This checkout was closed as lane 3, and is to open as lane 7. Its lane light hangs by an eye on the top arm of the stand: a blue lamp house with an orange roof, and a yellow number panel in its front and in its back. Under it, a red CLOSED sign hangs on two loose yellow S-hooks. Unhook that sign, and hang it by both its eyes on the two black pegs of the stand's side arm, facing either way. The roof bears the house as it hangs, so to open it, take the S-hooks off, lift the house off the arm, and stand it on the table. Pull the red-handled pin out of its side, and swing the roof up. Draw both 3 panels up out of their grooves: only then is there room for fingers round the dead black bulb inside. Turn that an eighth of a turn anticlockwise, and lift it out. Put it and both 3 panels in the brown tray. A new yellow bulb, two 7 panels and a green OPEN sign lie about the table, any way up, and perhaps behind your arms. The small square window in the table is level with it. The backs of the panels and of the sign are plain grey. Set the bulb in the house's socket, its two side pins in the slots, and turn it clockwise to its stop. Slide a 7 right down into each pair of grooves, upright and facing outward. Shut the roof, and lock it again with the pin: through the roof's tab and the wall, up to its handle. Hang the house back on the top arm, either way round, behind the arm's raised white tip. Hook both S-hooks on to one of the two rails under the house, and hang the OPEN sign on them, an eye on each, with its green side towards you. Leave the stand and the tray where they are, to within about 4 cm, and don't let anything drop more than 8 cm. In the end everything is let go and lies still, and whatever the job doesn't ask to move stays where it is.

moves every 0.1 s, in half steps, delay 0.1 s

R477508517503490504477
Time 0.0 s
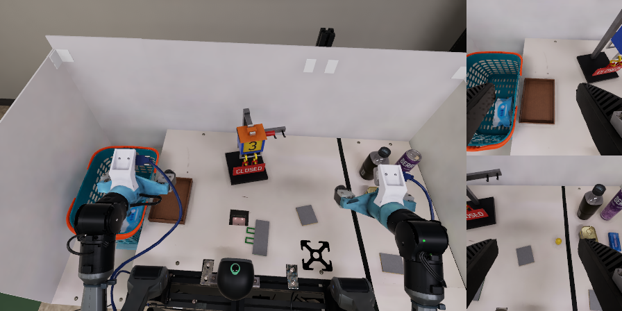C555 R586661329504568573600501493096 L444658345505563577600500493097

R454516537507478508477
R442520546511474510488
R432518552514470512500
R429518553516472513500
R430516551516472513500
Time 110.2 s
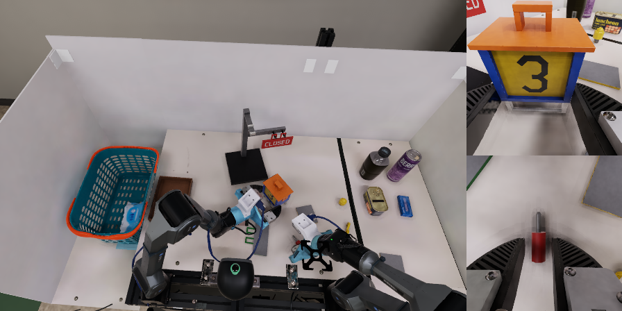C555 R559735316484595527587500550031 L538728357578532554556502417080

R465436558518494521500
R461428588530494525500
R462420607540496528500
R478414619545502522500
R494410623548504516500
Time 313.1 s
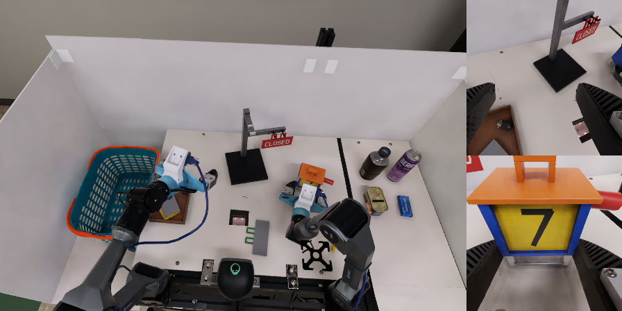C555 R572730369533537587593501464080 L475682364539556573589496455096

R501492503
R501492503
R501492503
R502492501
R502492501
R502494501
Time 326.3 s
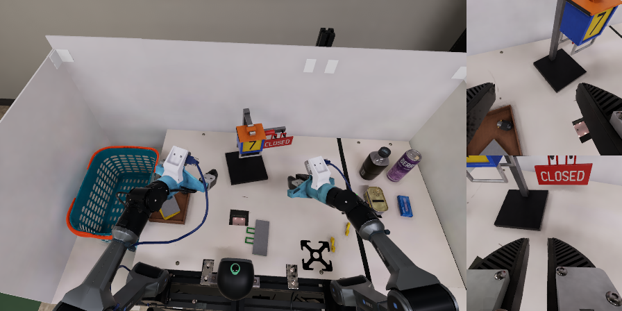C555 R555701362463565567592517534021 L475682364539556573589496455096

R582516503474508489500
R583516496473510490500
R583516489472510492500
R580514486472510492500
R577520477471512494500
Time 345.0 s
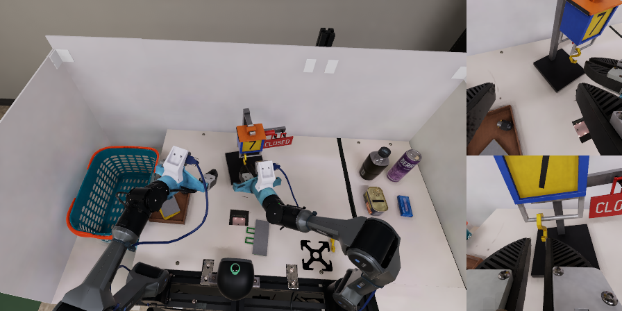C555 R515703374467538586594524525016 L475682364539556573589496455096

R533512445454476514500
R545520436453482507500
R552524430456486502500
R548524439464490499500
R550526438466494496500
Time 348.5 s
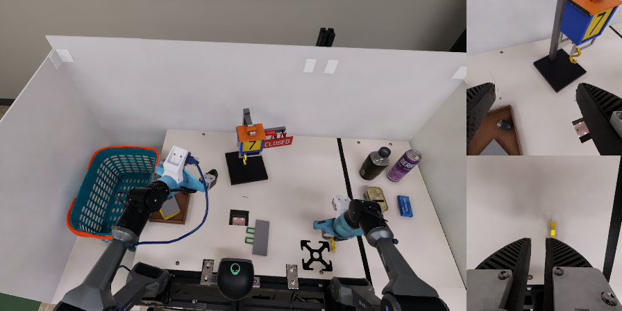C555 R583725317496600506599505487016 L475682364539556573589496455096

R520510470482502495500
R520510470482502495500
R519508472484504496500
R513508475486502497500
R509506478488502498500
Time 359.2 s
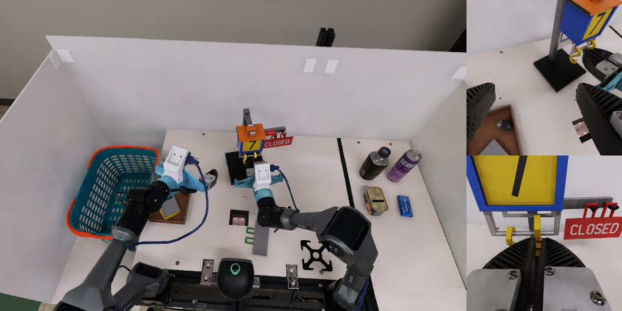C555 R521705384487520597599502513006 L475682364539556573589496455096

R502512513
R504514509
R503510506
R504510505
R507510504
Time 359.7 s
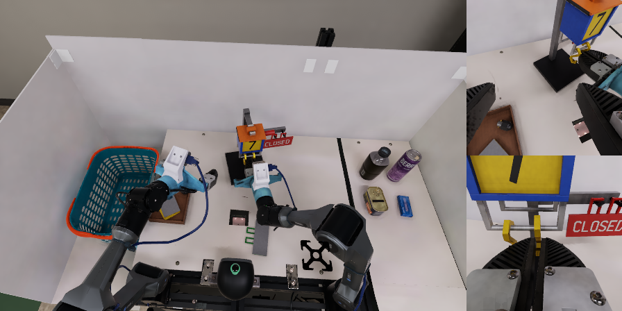C555 R521708386486521597599501514006 L475682364539556573589496455096

R507506504
R510500503
R510498503
R510500503
R510500503
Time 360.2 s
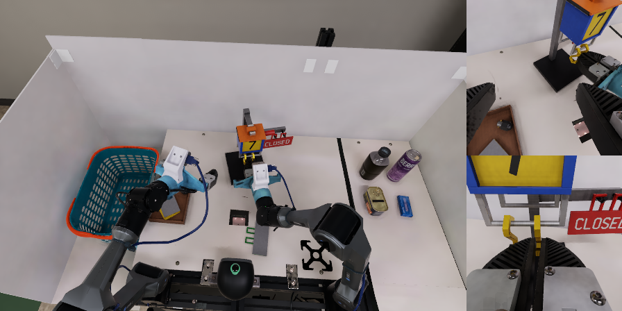C555 R520709386486521597599502514006 L475682364539556573589496455096

R510498503
R508500502
R506498501
R504500500
hold
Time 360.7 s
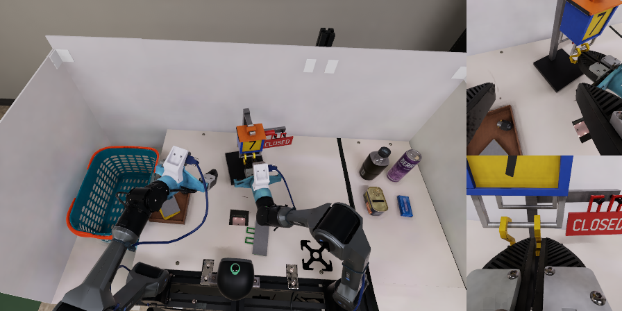C555 R521709386487520597599501513006 L475682364539556573589496455096

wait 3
R501500498500502500514
R501500498500502500512
R500500500500500500508
hold
hold
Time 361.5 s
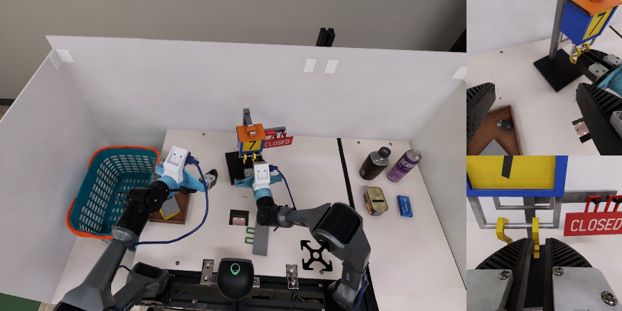C555 R522709386488520597599502512016 L475682364539556573589496455096

hold
R499500484
R501498471
R504494475
R502486474
R501484476
R501486476
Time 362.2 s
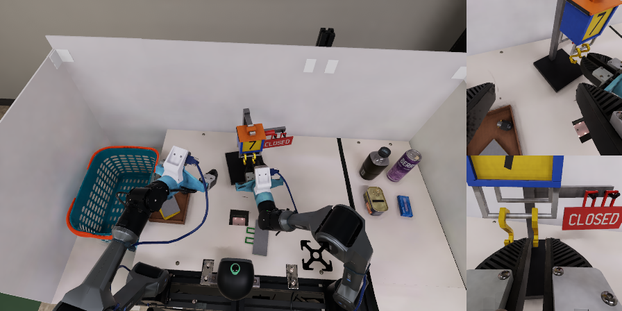C555 R523709383488521597599501512016 L475682364539556573589496455096

R501488480
R502488483
R503486481
R503486481
R503488481
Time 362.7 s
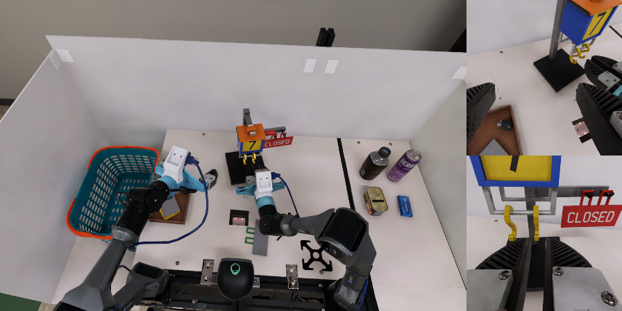C555 R523709379488521597599501512016 L475682364539556573589496455096

R502490488
R501490494
R499490497
R499490497
R499490497
R499490497
R499492497
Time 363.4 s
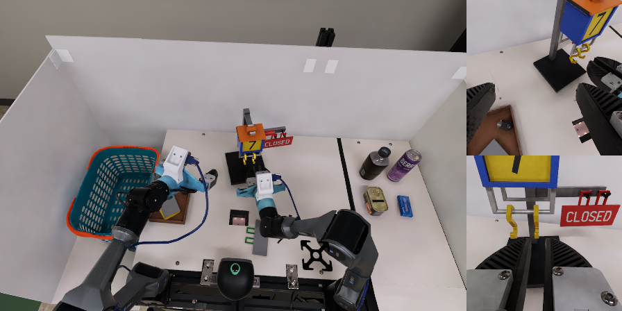C555 R523708377488520597599501512016 L475682364539556573589496455096

R501494498
hold
hold
hold
hold
R497514492486492506540 L509512487488498489460
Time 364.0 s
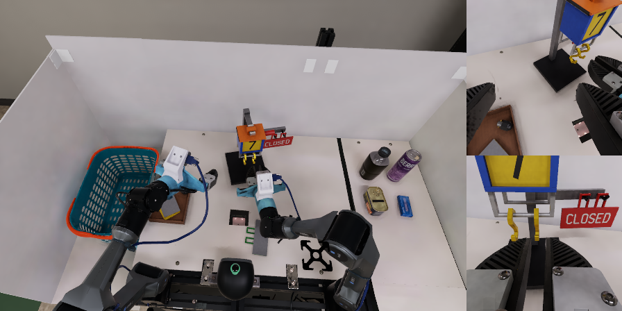C555 R523707377488520597599501512016 L475682364539556573589496455096

R495526484474484511540 L518526474474498480460
R489538474463478514538 L527534462465500472460
R490544468459476517519 L532536456459502470460
R481542463459476517508 L539530452459504467470
R471540460458476519500 L544526451459504467487
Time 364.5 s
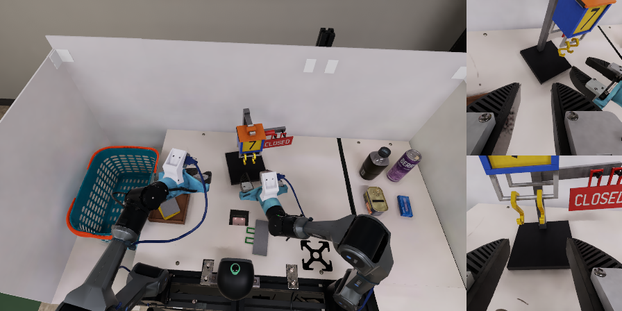C555 R522711372476535590597512521068 L479685359547561563587475458029

R457532462459478522500 L547516450460506465500
R449528464458478523500 L547510450460506465500
R448522461457482522500 L548498451461508462500
R451518461458484521500 L551490450464508461500
R460516456455486517500 L550478452467510460500
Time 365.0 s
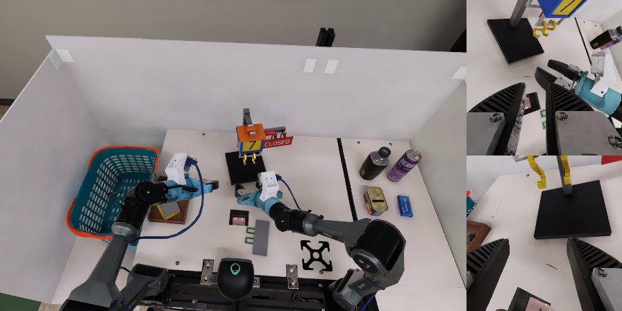C555 R514717363458554573590534527068 L487685350564561546577445466022

R471518453452488513500 L550472452467510460500
R486518450449492507500 L548464453468512458500
R497518449450494501500 L547454454470514457500
R511518445450500496500 L531468467480510469500
R519520442451504490500 L518484478487506482500
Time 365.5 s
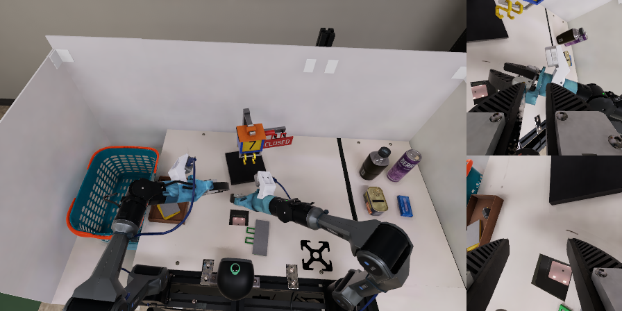C555 R509720353449571549586548519068 L496678343581549532557422475022

R522524432451506486500 L509498487493504492500
R519528424451504481500 L505502491495504497500
R525526418454506476500 L504504493
R529524416456508472500 L505504491
R530524414461508471500 L504502493
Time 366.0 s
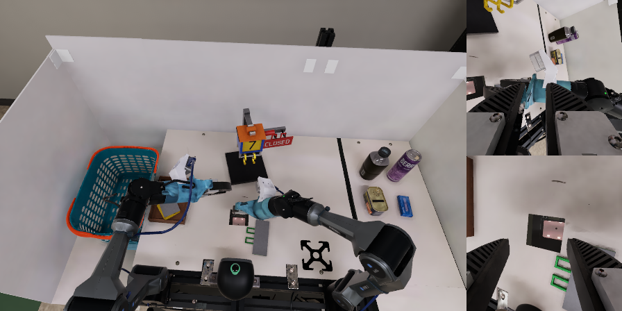C555 R513724339459588525591542500068 L497676341584546529553418477022

R526524412464508470500 L502502496
R518520431473506474500
R524516438478508473500
R528516442481508472500
R531514446482508470500
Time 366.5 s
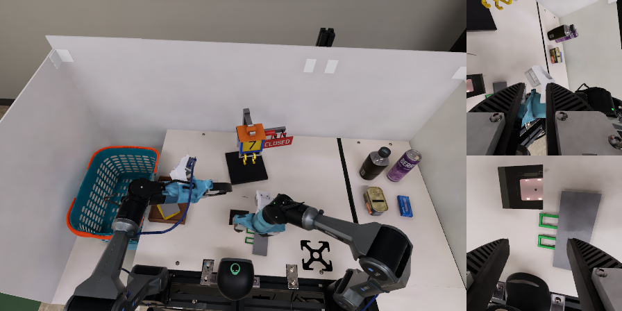C555 R516727323475596509596526489068 L498676341585546528552418477022

R525512461485506476500
R525508470489506478500
R525506475491506479500
R524506476493506478500
R525506479494506481500
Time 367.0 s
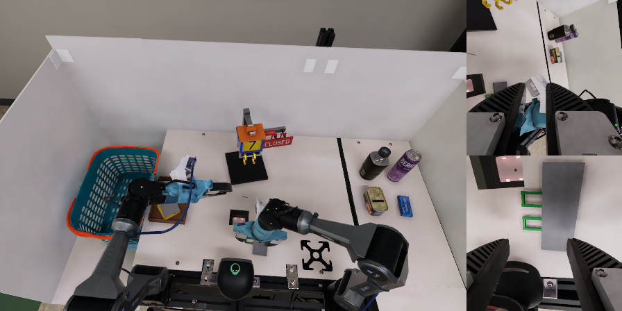C555 R519727316487599503598513485068 L498676341585546528552418477022

R524506481494504481500
R523504483495504484500
R522504484495504484500
R521504486495504484500
R517504489496504486500
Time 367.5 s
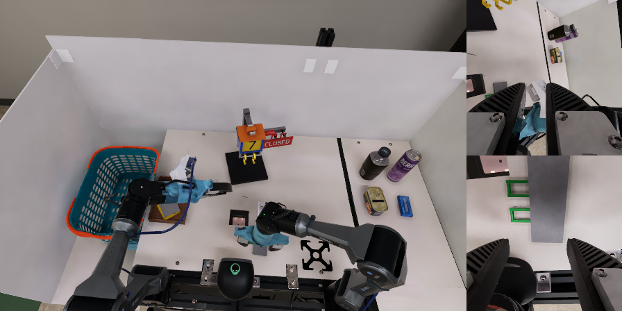C555 R522728312494600501598506482068 L498676341585546528552418477022

R514504494497504489500
R513502498498502490500
R512502499497502492500
R512504499497502492500
R512504499497502492500
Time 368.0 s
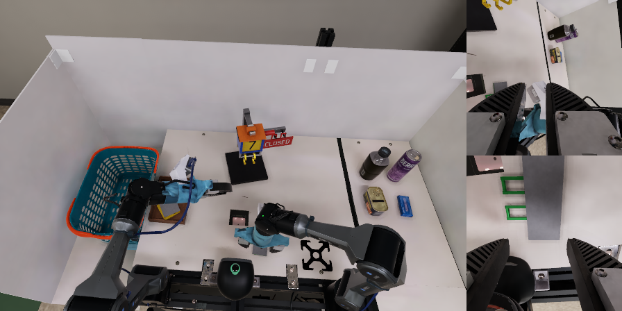C555 R522728311497600500598503481068 L498676341585546528552418477022

R509502500499502493500
R506500501
hold
hold
hold
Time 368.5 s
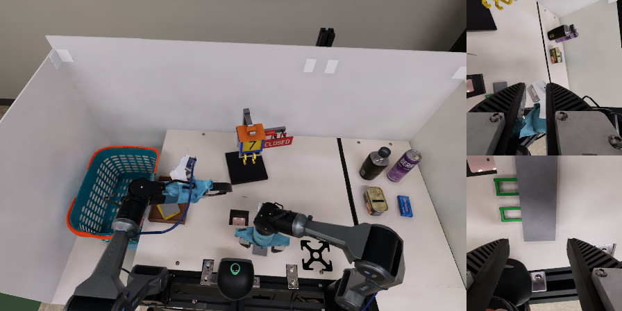C555 R524728311500600500598500480068 L498676341585546528552418477022

hold
R499518502500498500495
R500534504498498499495
R500534504
R498534504
R498530504
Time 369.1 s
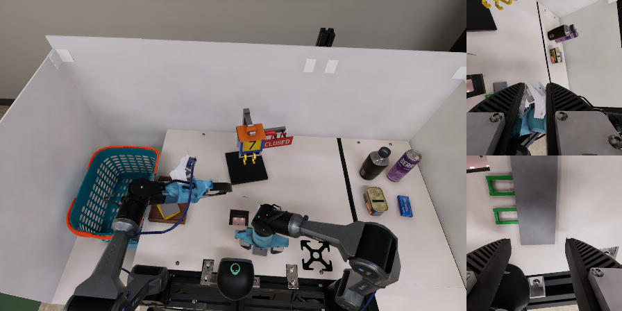C555 R524732311502600499598498481064 L498676341585546528552418477022

R498530504
R499522502
R499518502
R499518502
R499520502
